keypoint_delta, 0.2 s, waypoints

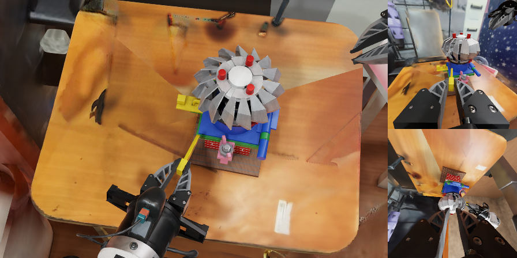R 235 662 402, -76 64 -9, 11 -1 -99, 16. L -19 769 260, 39 35 85, 91 0 -42, 10. Camera 924, 0 92 39, 100 0 0

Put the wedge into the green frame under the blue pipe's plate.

R500500500501500495500500504 L505508508480500510497500500
